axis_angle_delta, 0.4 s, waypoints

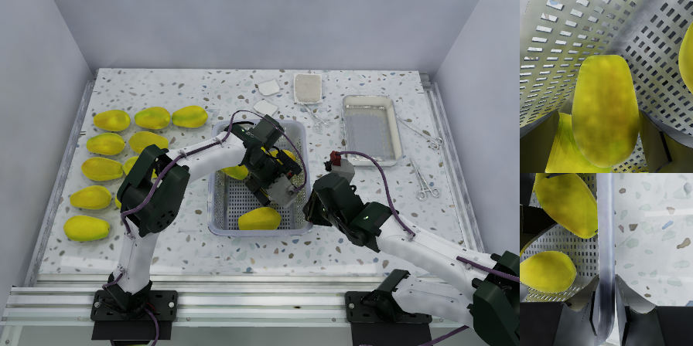R 222 -120 96, 65 26 -71, 2 -94 -33, 14. L 317 -45 52, -12 -54 -83, -61 70 -37, 80. Camera -159 7 962, 49 0 -87, 1 -100 0

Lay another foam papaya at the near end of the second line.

right position: 0.0 0.0 0.0; gripper: 0.0
left position: -0.4 0.6 -0.8; rotation: 0.57 0.59 0.56 1.8; gripper: 8.0
